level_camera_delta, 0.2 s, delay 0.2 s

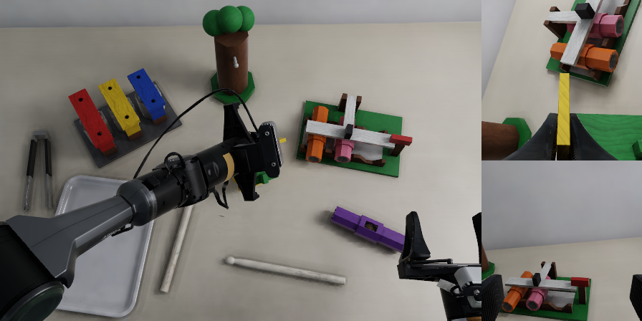R 301 628 185, -2 6 100, 100 9 2, 95. L 40 707 357, 54 61 58, 20 58 -79, 6. Camera 856, 0 91 41, 100 0 0

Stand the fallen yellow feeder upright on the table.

R500500500 L485504529481488468494
